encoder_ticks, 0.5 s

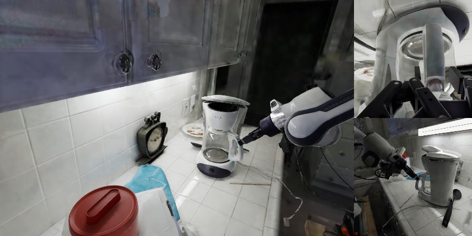R joints -5 -24 -27 -162 8 183 -23, 441 -256 178, 64 -22 -73, 31 95 0, 46. Camera 380 523 550, 41 -84 -36, -89 -46 4
1992,1774,1740,199,2134,4129,1789,46

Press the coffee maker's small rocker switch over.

1662,1745,2236,211,2091,3913,2168,21
